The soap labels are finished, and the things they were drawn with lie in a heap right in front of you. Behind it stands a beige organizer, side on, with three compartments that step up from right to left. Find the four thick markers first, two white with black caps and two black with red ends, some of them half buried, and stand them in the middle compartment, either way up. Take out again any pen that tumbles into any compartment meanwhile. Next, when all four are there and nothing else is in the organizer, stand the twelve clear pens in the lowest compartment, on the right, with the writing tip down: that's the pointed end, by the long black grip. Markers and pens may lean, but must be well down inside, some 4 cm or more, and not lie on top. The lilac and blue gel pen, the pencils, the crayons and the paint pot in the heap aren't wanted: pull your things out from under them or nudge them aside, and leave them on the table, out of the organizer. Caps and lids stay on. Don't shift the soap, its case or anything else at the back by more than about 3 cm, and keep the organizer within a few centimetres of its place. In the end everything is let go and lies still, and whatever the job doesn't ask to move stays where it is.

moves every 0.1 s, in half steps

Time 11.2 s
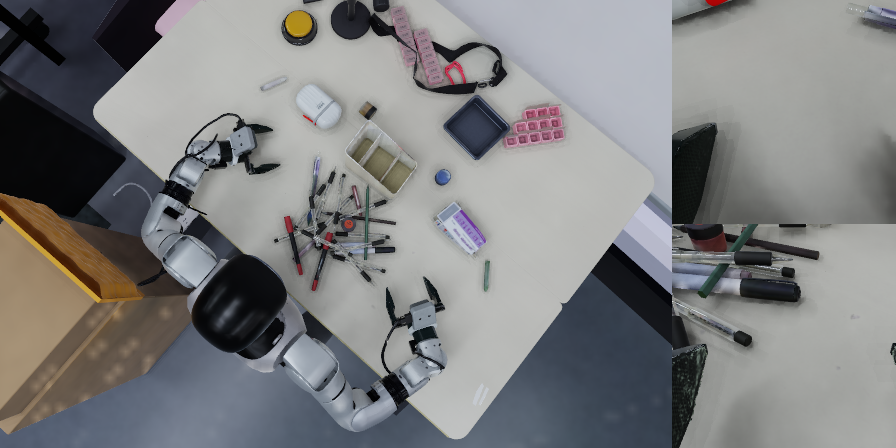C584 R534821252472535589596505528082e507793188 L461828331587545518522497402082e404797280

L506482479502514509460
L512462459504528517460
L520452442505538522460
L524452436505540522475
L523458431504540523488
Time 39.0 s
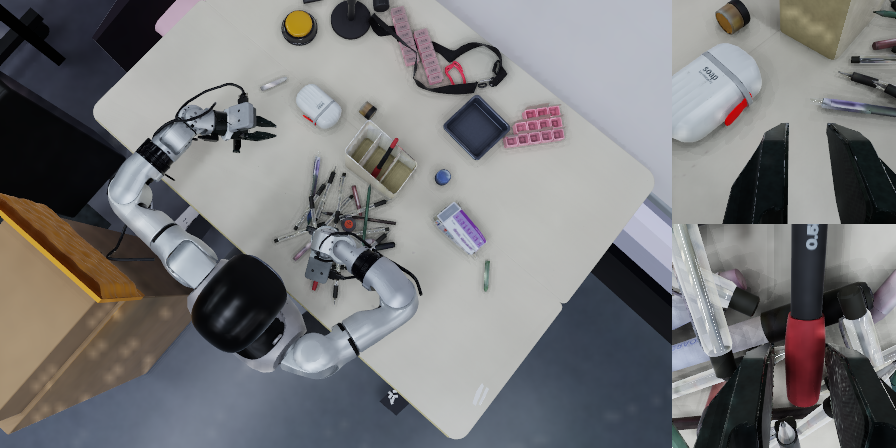C584 R492828276503600510404500529019e524765245 L464799332587550501501500400017e398769294

R502504496497500500477
R499502496497498500485
R499502496499498498485
R499502496499500498486
R499480498
R497458497
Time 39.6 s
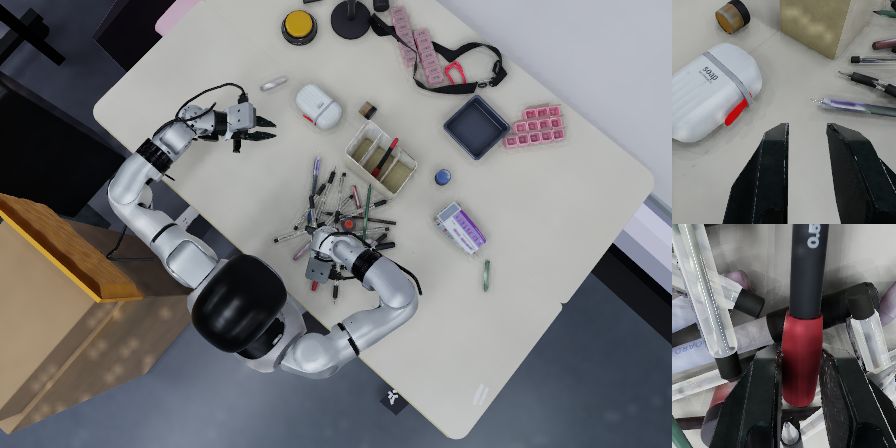C584 R492828276504600508404501529015e524764245 L464799332587550501501500400017e398769294

R496426498
R493402504
R491430502
R492466499
R494488502
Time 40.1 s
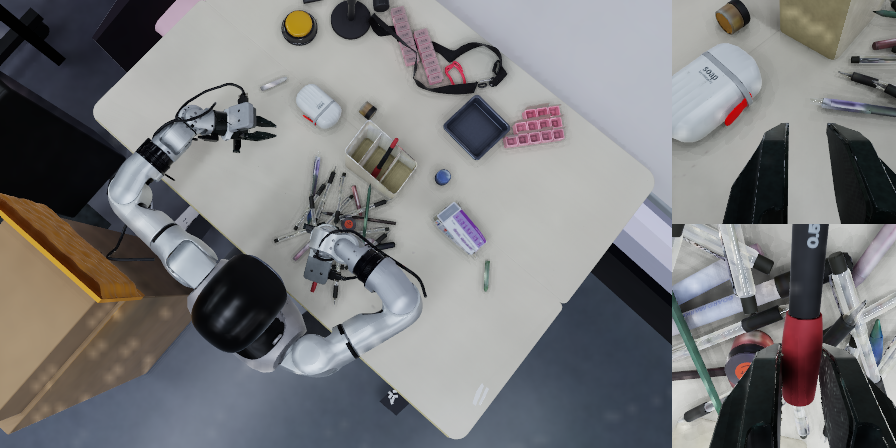C584 R492816275504600508404501529015e525757244 L464799332587550501501500400017e398769294

R497490505
R497490505
R497490505
R498492504
R500496503
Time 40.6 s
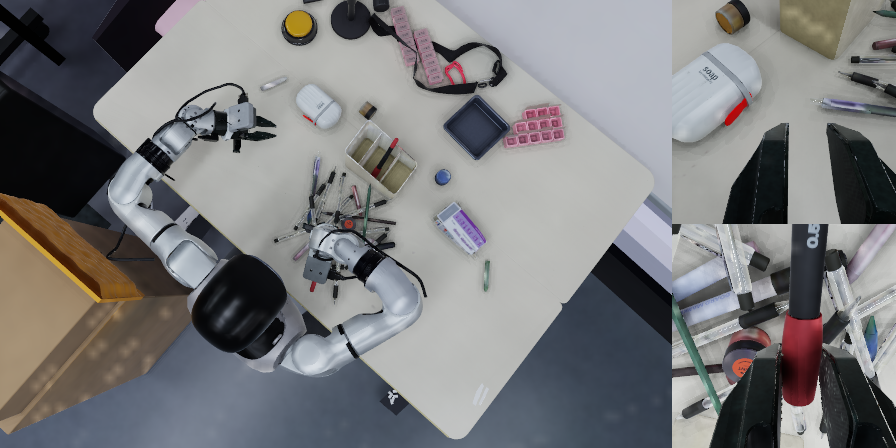C584 R492815276503600508404500529015e525756243 L464799332587550501501500400017e398769294

hold
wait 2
R516468531510500497490
R531436563522502492490
R543416584531504490490
R546418587531504490490
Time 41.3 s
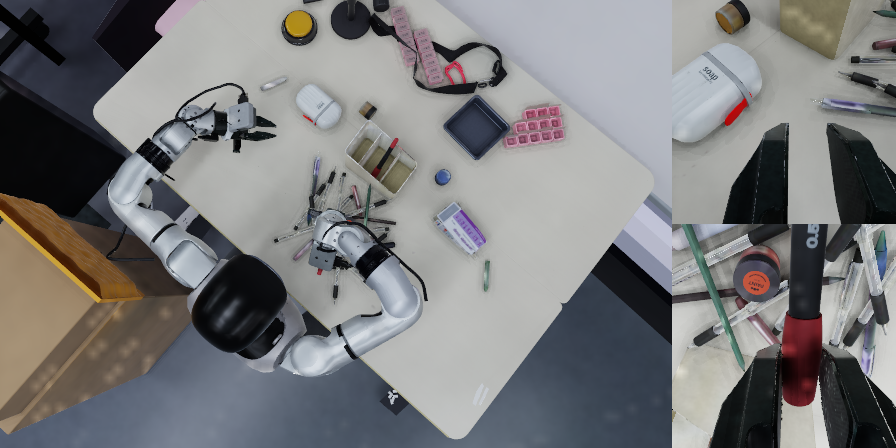C584 R497804286508597521404502530015e524751243 L464799332587550501501500400017e398769294

R550422591532504489490
R555422595534504488490
R558422598537504485490
R563422598538506484490
R564426595542506481490
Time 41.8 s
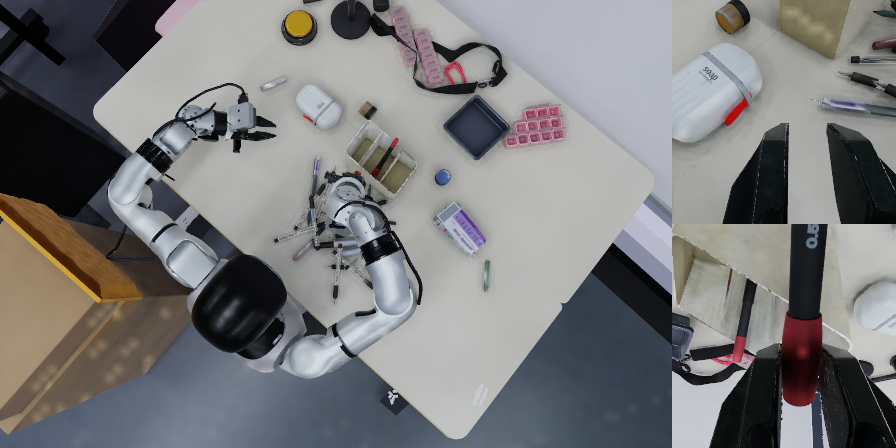C584 R508787307518587545406502533015e521745246 L464799332587550501501500400017e398769294

R565428591544506481490
R562434581544506481490
R558438574543506480490
R551446559545508479490e504516502
R546450550547508479490e512522498
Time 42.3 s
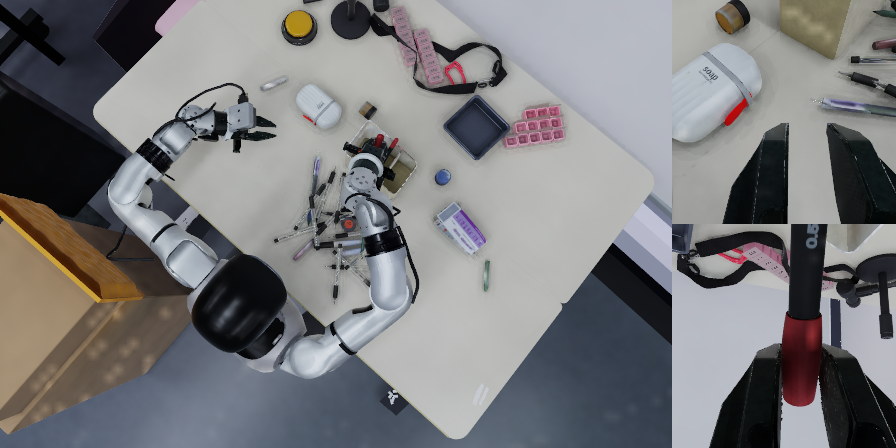C584 R519776322530567568407503537015e520746247 L464799332587550501501500400017e398769294

R534454534549506480490
R526458525547504479490
R515466511547504479490
R507470502547504479490
R502482493546502480490
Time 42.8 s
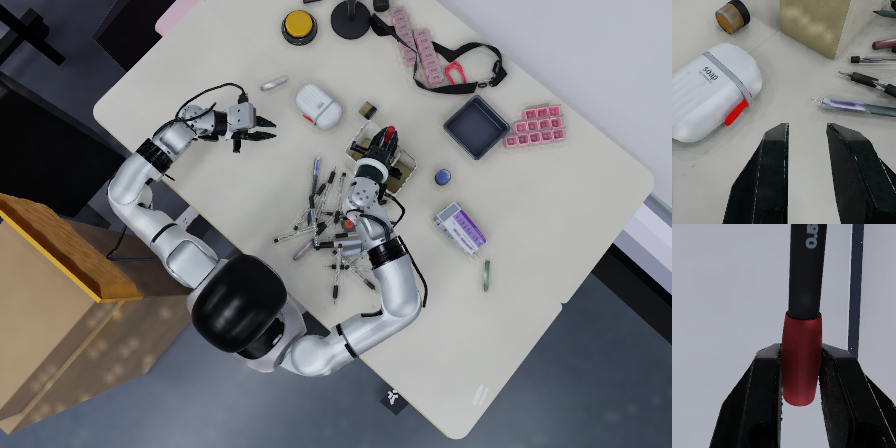C584 R523772325539538584409501542015e524753244 L464799332587550501501500400017e398769294

R501494489542502481490
R499508493527500485490
R499516498515500490490
R504532502508500494490
R504546502505500496490
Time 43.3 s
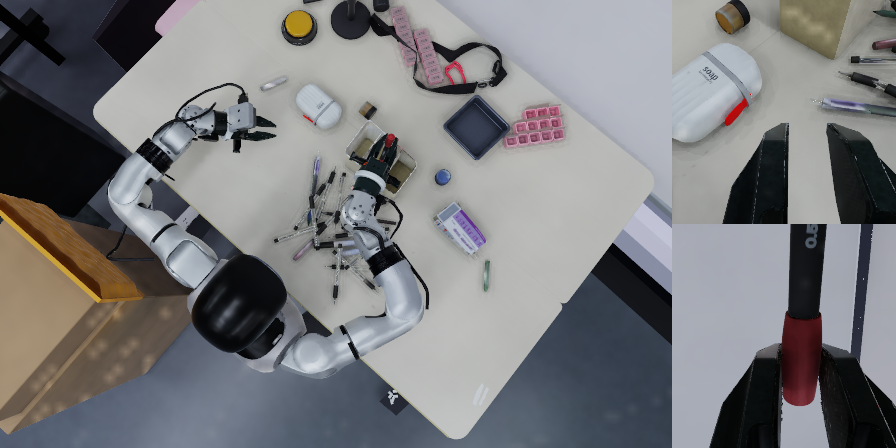C584 R524778323542525587410500543015e526761242 L464799332587550501501500400017e398769294

R506558501505500496490
R507560502503500495490
R507556502505498493490
R505530503505498493490
R505522503505498493490
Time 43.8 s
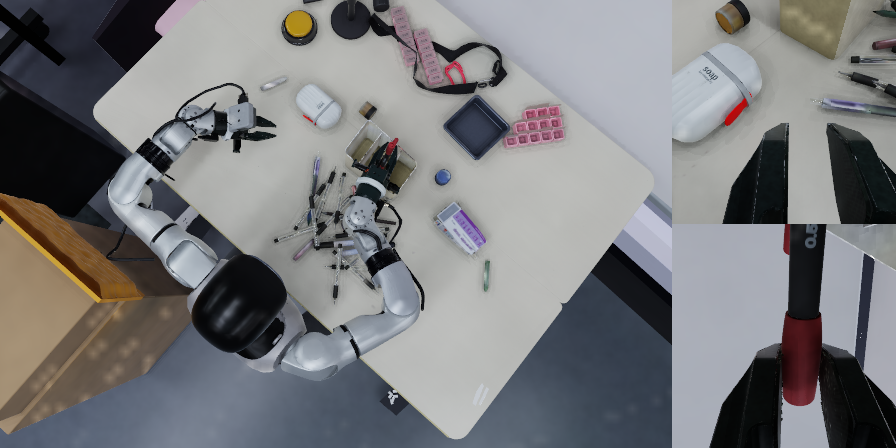C584 R526791323543524587410500544015e525769242 L464799332587550501501500400017e398769294

R501522504503498495490
R500528503
R500522503
R501516502
R500514503
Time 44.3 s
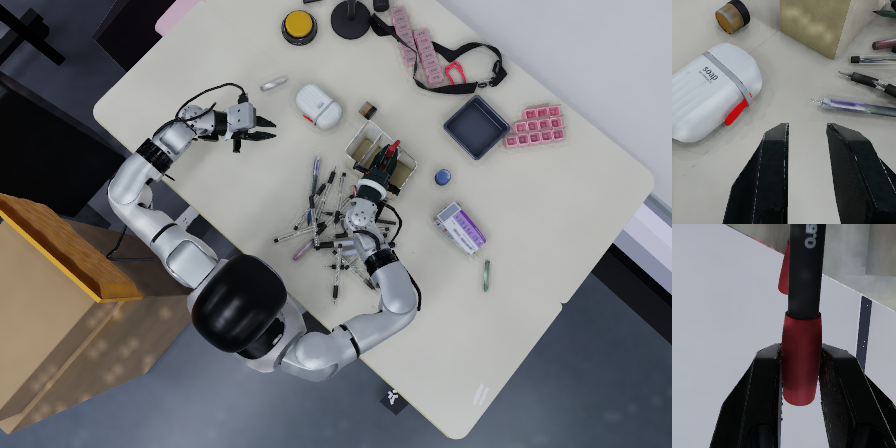C584 R526796323543524587410500544015e525773242 L464799332587550501501500400017e398769294

R497512503
R497512503
R498512501
R498508501
R497502503
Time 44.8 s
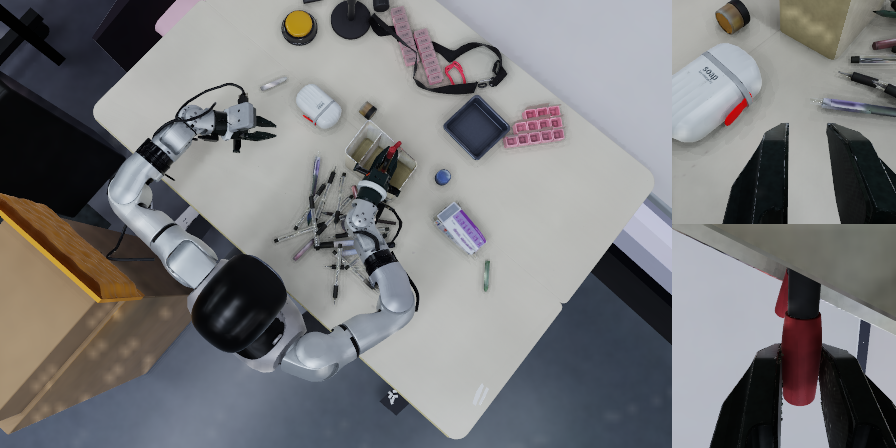C584 R527799323543524587410500544015e524775242 L464799332587550501501500400017e398769294

R495500504
R494500502
R494498502
R494498502
hold
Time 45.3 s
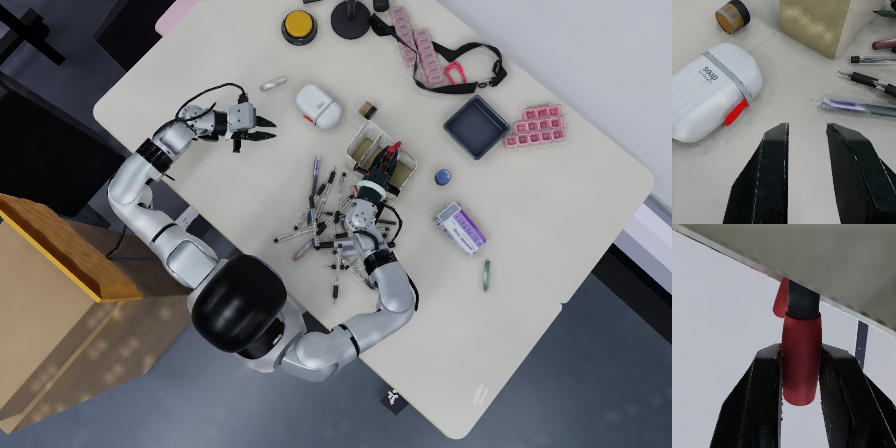C584 R526799323543523588410501544015e524775242 L464799332587550501501500400017e398769294

hold
hold
hold
hold
R500500500500500500514
R500500500500500500508
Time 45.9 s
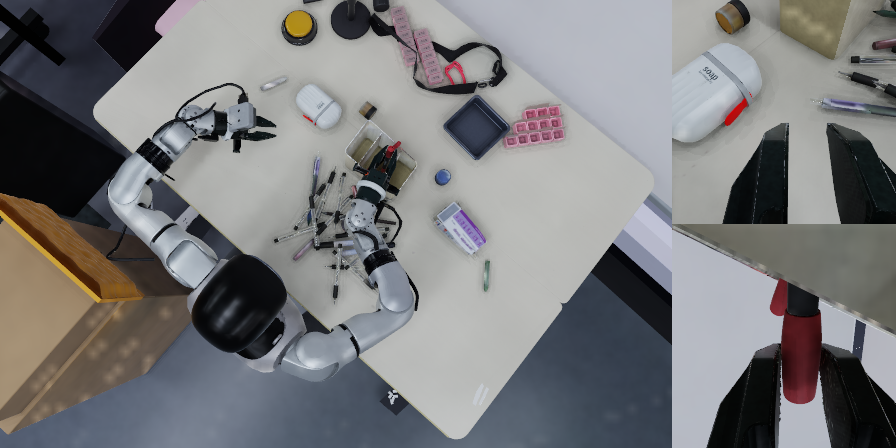C584 R526799323542522588410502543019e524775242 L464799332587550501501500400017e398769294

R500500500500500500505
hold
hold
hold
R490486475
R479472453
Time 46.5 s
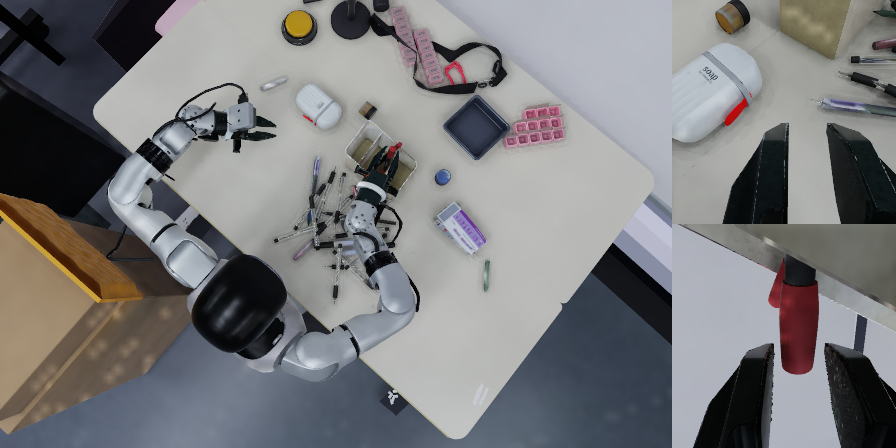C584 R526798321543522588410502544022e525774241 L464799332587550501501500400017e398769294

R467470442497500505500
R467474444493502511500
R480490451485510523500
R496500454479518531500
R500508456475522536500
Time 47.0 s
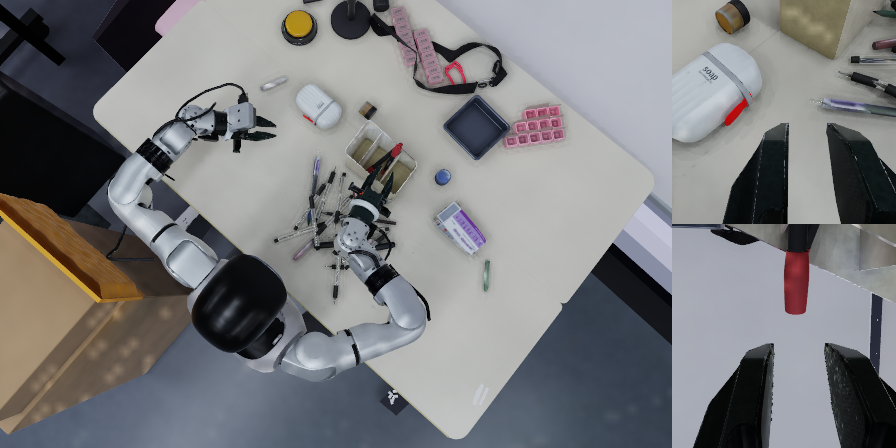C584 R523795310546535582414495551022e529769235 L464799332587550501501500400017e398769294

R503514451473522536500
R502518449473522536500
R503520448474522537500
R502522446475522536500
R504524445475522536500
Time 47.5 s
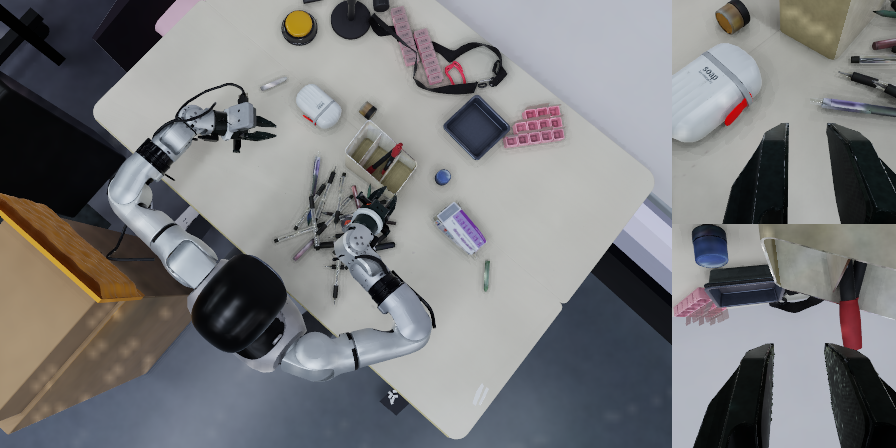C584 R525799298547560564427486567022e531766231 L464799332587550501501500400017e398769294

R501530445474522537500
R501530445474522537500
R501532445474522537500
R501532445474522537500
R499534446474522537500
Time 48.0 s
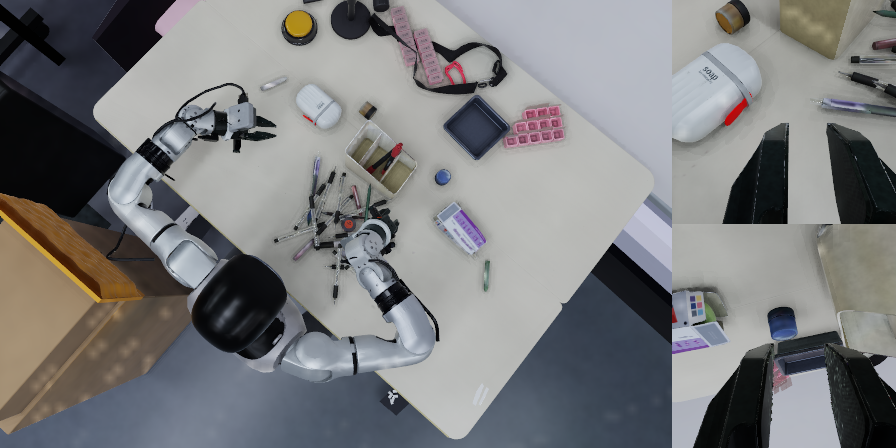C584 R526805286538582543444484581022e532765226 L464799332587550501501500400017e398769294

R499534449473522536500
R500536453473522536500e503484487
R501536455471524537500e503484487
R500538456471524537500
R497538461473522536500
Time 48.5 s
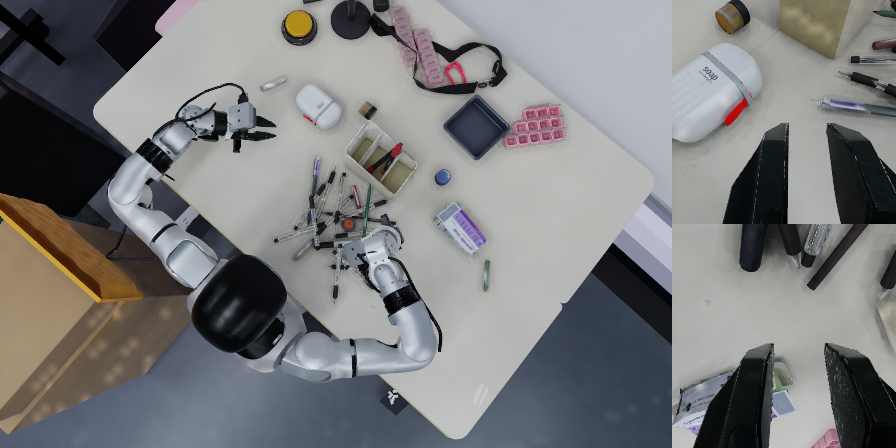C584 R527813277522595520463489592022e532763224 L464799332587550501501500400017e398769294

R498524473482516525500
R498520478484514524500
R496518483485512523500
R497518484485514523500
R495512488487510519500
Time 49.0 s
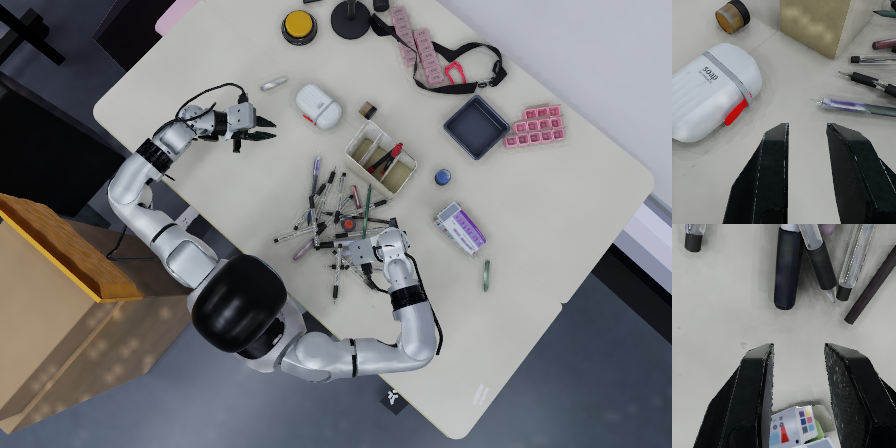C584 R527817274508599508474494596022e532764224 L464799332587550501501500400017e398769294

R495512491488510520500e499490511
R494512492487512521500e499490514
R493518488484514524500
R494518489485512520500
R495508494492506512500
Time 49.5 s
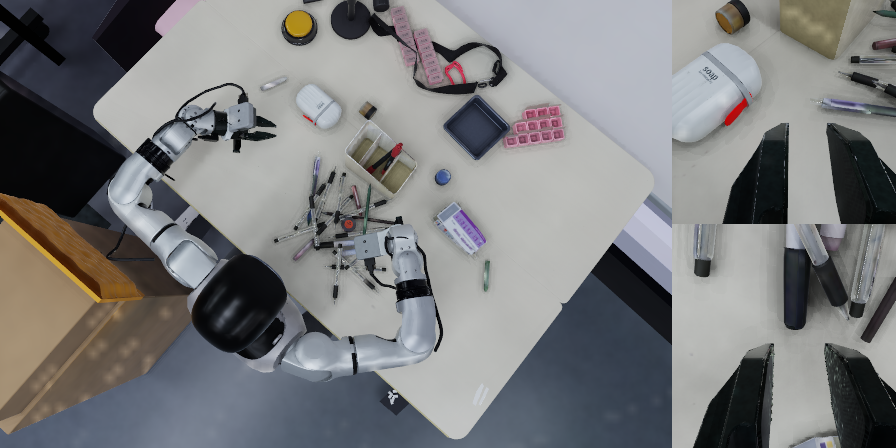C584 R527820273497600500482500598022e532764227 L464799332587550501501500400017e398769294

R495504494495504507500
R495502494497502505500
R495502494
R495502494
R493500495
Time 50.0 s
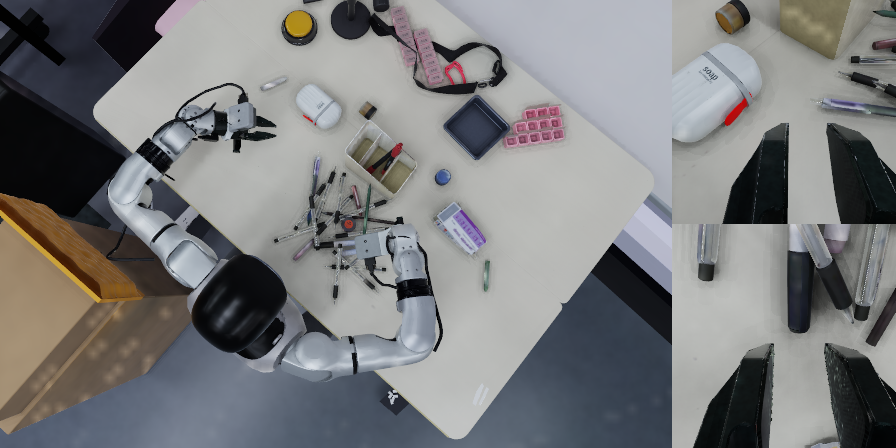C584 R527820272495600499483501599022e532764227 L464799332587550501501500400017e398769294

R495500497
hold
hold
hold
hold
R504522502
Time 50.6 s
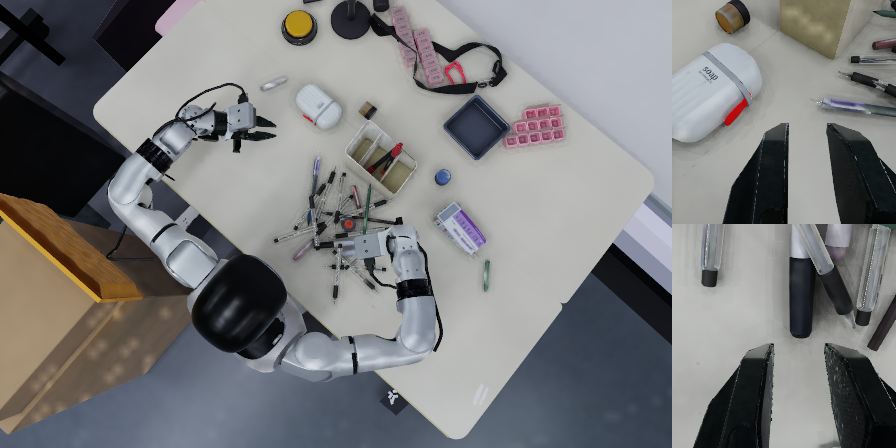C584 R526820272494600497483501599022e532765227 L464799332587550501501500400017e398769294

R505546503502498499500
R507554505
R507550505
R507538505
R507532502
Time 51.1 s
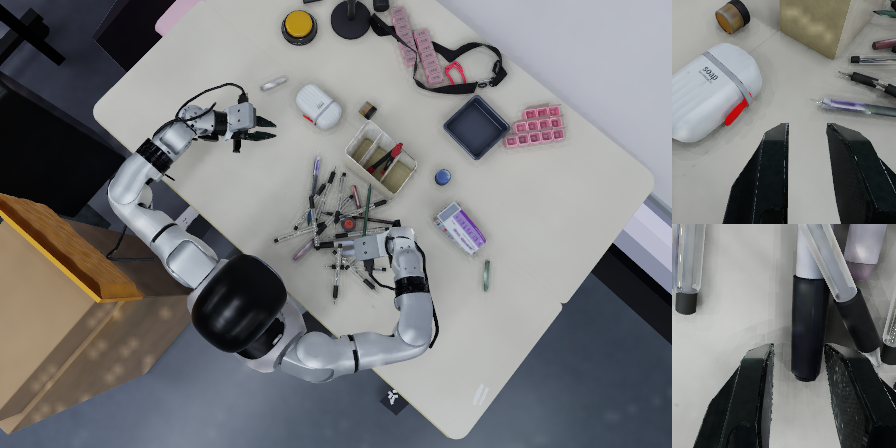C584 R526831272493600497483502598022e531769228 L464799332587550501501500400017e398769294

R505518503
R504508502
R504504502
R503504503
R503504503500500497478
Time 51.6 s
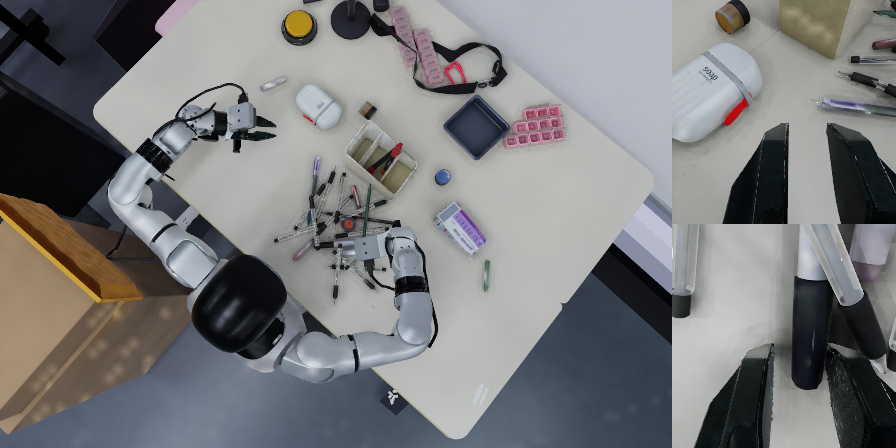C584 R526832272494600498482501598018e531770229 L464799332587550501501500400017e398769294

R503504503500500497478
R503504497499500498486
R503502497499500498486
R503502497499500498486
R506482498502500483490
R507462499504500468490
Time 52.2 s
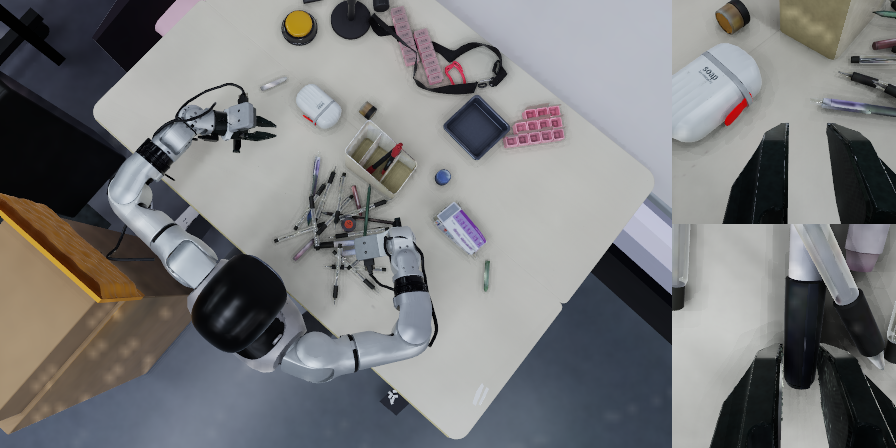C584 R528831272500600498483502599015e531769229 L464799332586550501501500400017e398769294

R501446502508500457490
R499438506510498455490
R516444507509498464490
R533450509507500474490
R553460511504500486490
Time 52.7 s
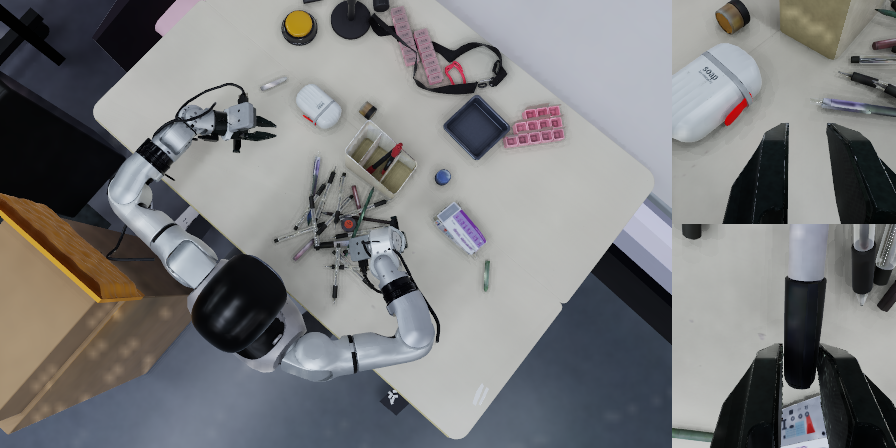C584 R532820273526597503483502599014e531764228 L464799332586550501501500400017e398769294

R563464513503498495490e502464496
R567468515e500466497
R554474512
R542484507
R542460510
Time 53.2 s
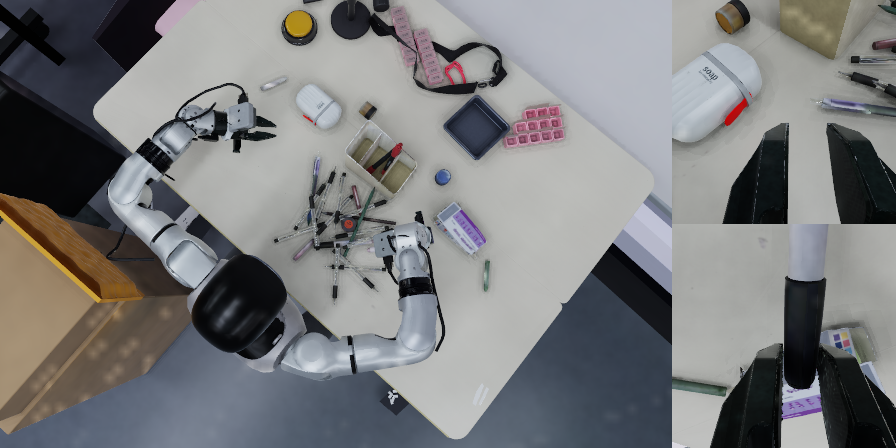C584 R545815275528596503482502598014e532759228 L464799332586550501501500400017e398769294

R543438511
R527448511
R509472505
R498488504
R495488507
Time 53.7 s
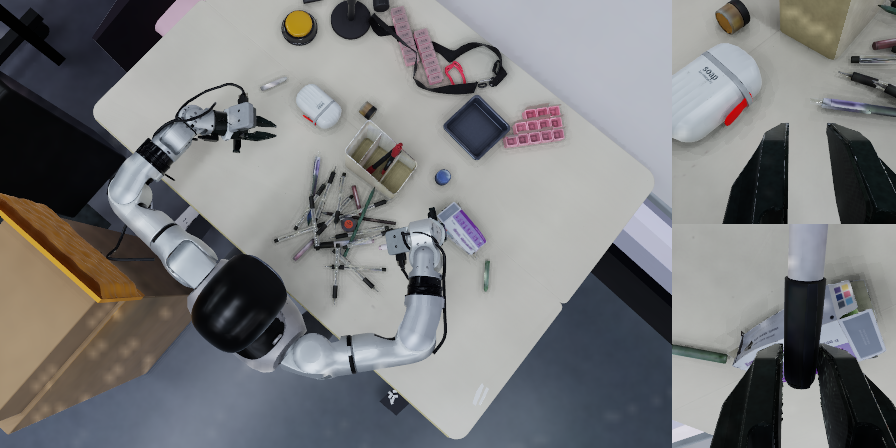C584 R550809276528596503482502598014e531756228 L464799332586550501501500400017e398769294

R495488507
R497490505
R497492505
R498494504
R500496503
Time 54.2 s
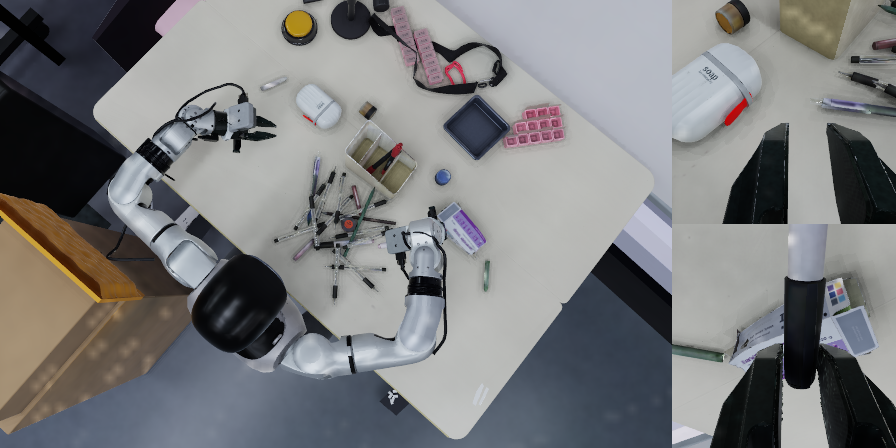C584 R549807276527596504482501598014e531755228 L464799332586550501501500400017e398769294

hold
hold
hold
R482462525507490489490
R464426551516480479490
R455406571520472471490
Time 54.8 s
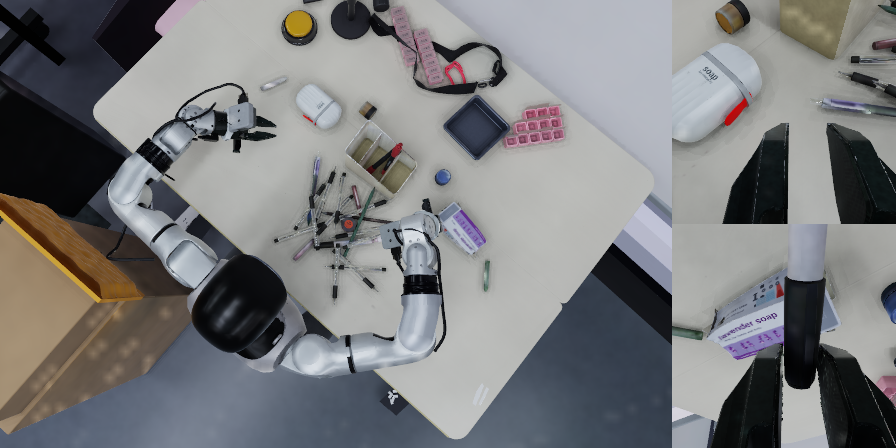C584 R546799282533594512475496597014e530752230 L464799332586550501501500400017e398769294

R459410579521472469490
R467416582523472468490
R472420583523474468490
R480428582523474468490
R484432581524474467490
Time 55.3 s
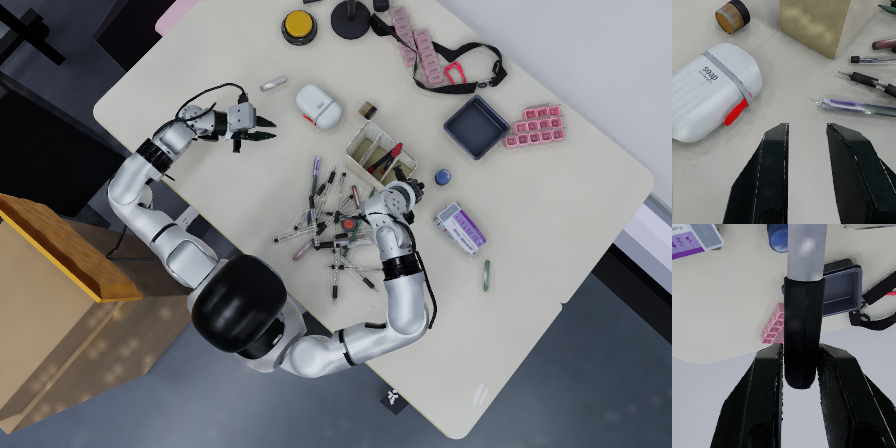C584 R537781301547580536453489587014e526746238 L464799332586550501501500400017e398769294

R486440577524474467490e476476530
R486444574524472467490e478480526
R487454566523472465490
R489462559522474467490
R485464551523474465490
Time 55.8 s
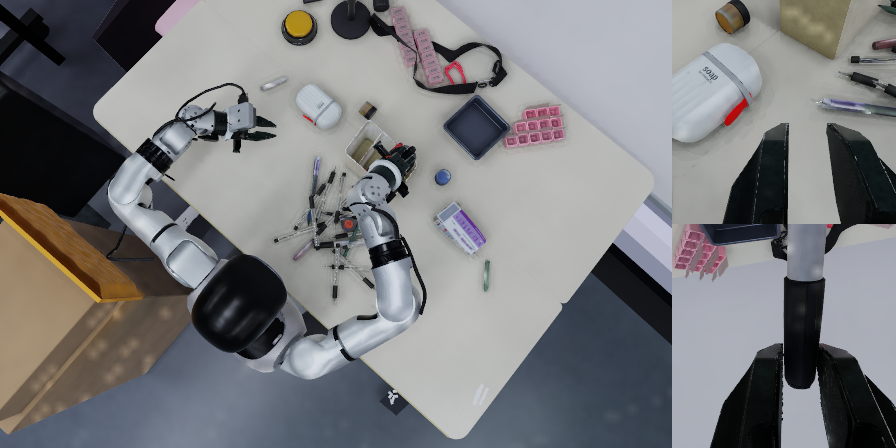C584 R532770316552561560432487572014e522743243 L464799332586550501501500400017e398769294

R483466545525474464490
R478474533525472464490
R473482527523470465490
R472488516524470467490
R469490510526470465490
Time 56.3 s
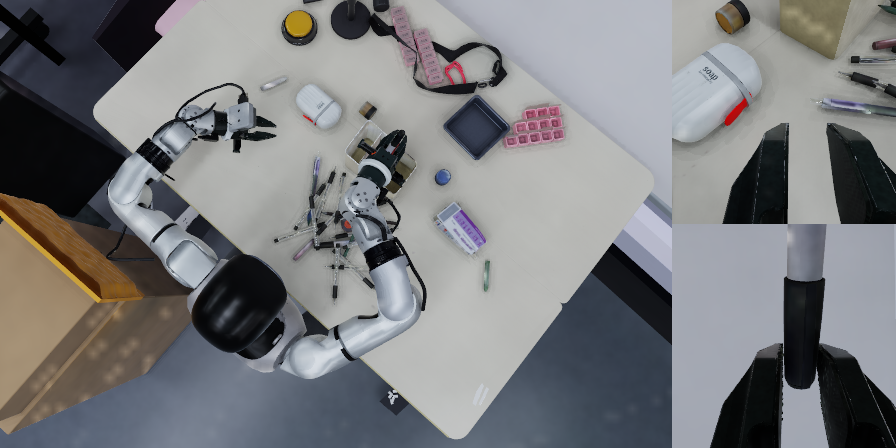C584 R527766322549537579416494555014e523745243 L464799332586550501501500400017e398769294

R470504504523472471490
R471516503520476473490
R480528501513486484490
R486534502508492491490
R488550502503496495490
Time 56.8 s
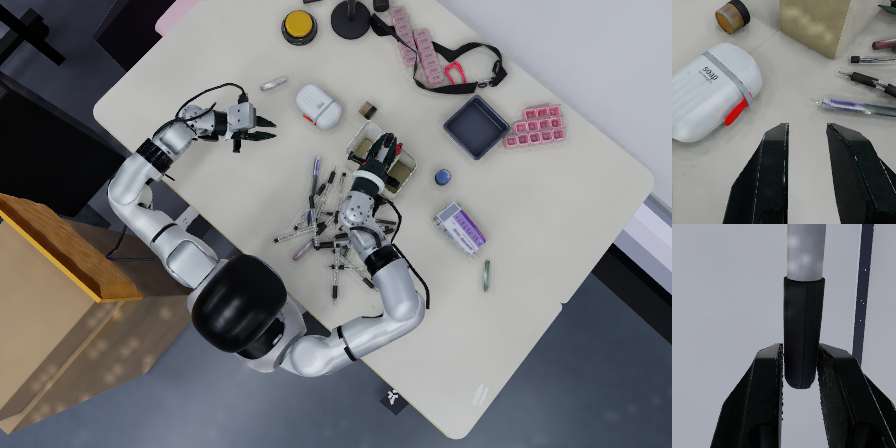C584 R523772322542524587410499544014e525751242 L464799332586550501501500400017e398769294

R488566502503498495490
R490574500
R493568501505500496490
R496558501505498496490
R496534501505498496490e498538501
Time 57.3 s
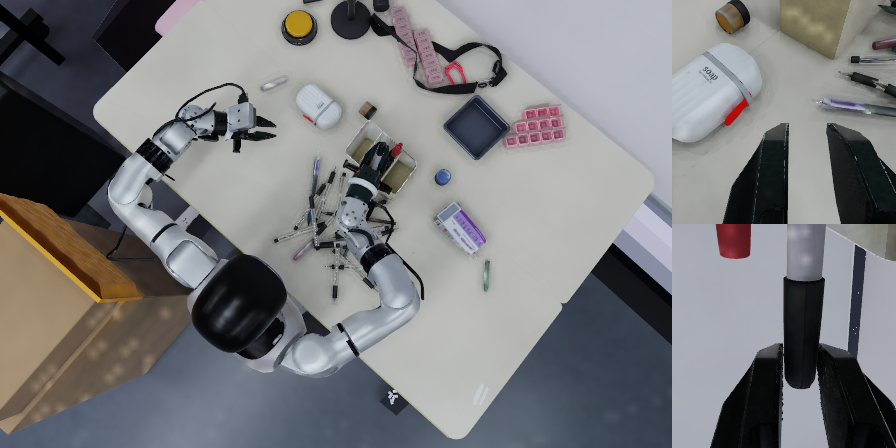C584 R521788322542524587410500544014e524761245 L464799332586550501501500400017e398769294

R496528501503498495490e497534500
R493526504503498495490
R493526504
R492532499
R489536496
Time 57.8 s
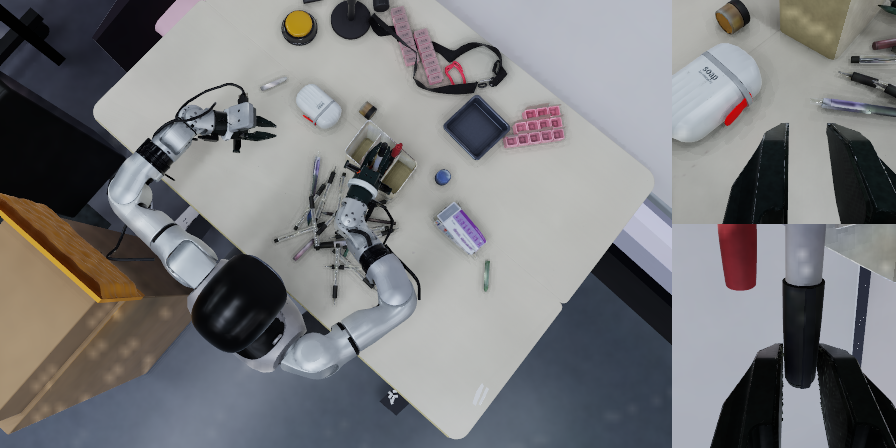C584 R522791323544519588411499545014e524767245 L464799332586550501501500400017e398769294

R488540495494494499490
R488544495492494499490
R485550494492494499490
R485554494489496499490
R484552493486494499490
